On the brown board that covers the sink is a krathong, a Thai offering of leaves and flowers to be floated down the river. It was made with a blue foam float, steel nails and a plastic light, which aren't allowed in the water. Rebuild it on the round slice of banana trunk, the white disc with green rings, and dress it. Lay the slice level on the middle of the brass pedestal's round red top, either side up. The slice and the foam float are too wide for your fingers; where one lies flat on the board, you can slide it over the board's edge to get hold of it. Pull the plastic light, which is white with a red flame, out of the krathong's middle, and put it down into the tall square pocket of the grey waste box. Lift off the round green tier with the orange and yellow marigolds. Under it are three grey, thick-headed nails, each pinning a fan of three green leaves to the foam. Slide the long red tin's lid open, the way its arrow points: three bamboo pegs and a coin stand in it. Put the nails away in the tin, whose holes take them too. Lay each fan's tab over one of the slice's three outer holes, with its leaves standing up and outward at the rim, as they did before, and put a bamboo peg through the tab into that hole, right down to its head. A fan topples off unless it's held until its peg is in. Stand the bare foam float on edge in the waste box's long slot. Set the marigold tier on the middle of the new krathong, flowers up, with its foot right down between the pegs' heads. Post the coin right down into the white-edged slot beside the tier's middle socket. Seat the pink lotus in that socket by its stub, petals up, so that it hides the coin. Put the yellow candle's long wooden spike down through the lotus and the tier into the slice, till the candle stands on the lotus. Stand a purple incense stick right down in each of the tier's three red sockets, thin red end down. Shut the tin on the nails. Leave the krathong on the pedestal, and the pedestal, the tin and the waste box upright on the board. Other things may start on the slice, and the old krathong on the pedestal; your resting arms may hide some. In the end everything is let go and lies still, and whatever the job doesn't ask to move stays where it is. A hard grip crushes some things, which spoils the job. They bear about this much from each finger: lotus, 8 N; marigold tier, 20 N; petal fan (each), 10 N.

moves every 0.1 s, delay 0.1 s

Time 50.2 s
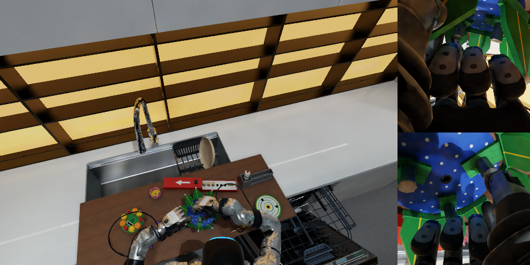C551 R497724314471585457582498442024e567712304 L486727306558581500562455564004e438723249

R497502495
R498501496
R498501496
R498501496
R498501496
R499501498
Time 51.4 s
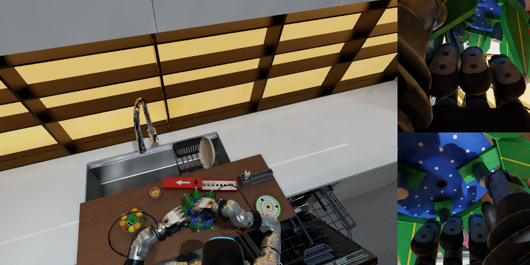C551 R496726313472585456583498444024e567714303 L486727306558581500562455564004e438723249

R502516499
R502515500
R501512501
R501507501
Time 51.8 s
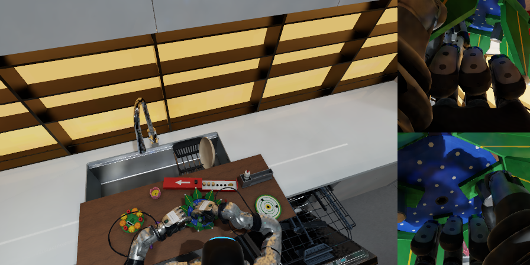C551 R496731312473585456583498445024e568716302 L486727306558581500562455564004e438723249

R501504502
R501501502501501500474
R501501502500501500474
R502500502500501500490
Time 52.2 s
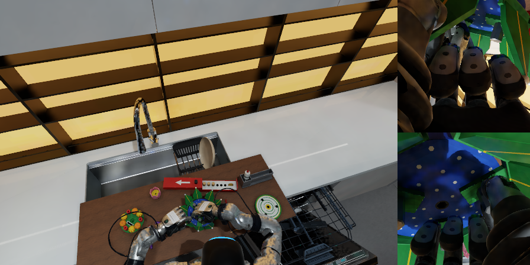C551 R496732312473586456584499445013e568717301 L486726306558581500562455564004e438723249

R502500502500501499490
R502500502500501499490
R502498502
R502496501
R501490501
R501485501
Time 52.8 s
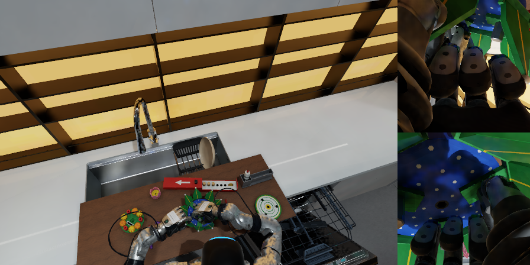C551 R496731312474586456584498446013e568716302 L486726306559581500562455564004e438723249

R500482501 L499502500
R500481501 L498502500
R500484501 L498502500
R500487500 L499500501
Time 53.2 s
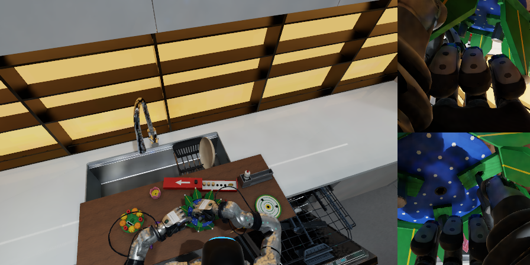C551 R497726312474586457583498444013e567714303 L486727305558581500563456564004e438723249

R499492498
R498495498
R498497498
R498497498
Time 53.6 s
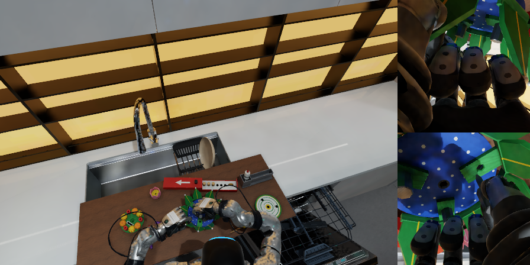C551 R497725313473586457582497443013e567712303 L486727306558581500563456564004e438723249

R498497498
R498497498
R498498498
R499498499
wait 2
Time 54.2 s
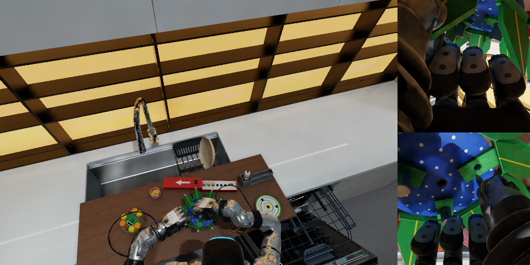C551 R497724312473586457583498444013e567712304 L486727306558581500562456564004e438723249

hold
hold
R501493504500502500490
R504487508501504501490
R507477516500507501490
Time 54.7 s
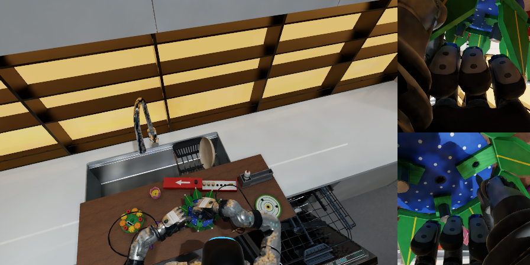C551 R497722313472586457583499444013e566711304 L486727306558581500562456564004e438723249

R510472521500509500490
R510470522500510500490
R512472524499511501490
R513472527499512501490
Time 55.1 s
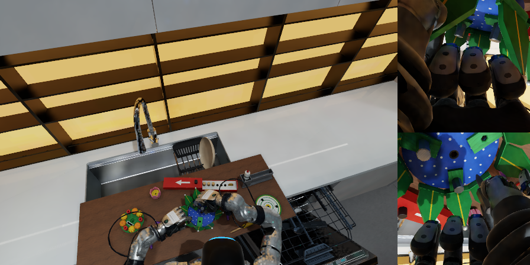C551 R499712319469587462578501437013e566705306 L486727306558581500562456564004e438723249

R514472528499512501490
R516478532500514501490 L500499500
R518486536500516501490 L500498499
R517491535500515501490 L500497499
